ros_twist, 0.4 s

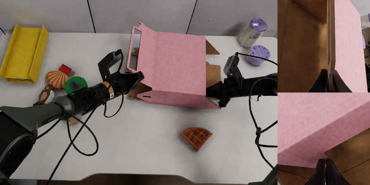R 360 -239 78, 13 80 -59, 82 -42 -39, 0. L 379 -2 158, 58 -68 -45, -6 -59 81, 2. Camera 10 5 863, 40 -1 -91, 0 -100 1

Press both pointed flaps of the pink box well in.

right_twist: {linear: {x: -0.051, y: -0.047, z: 0.049}, angular: {x: -0.09, y: -0.04, z: -0.08}}
right_gripper: {position: 0.000}
left_twist: {linear: {x: 0.000, y: 0.001, z: 0.000}, angular: {x: 0.00, y: 0.00, z: 0.00}}
left_gripper: {position: 0.000}
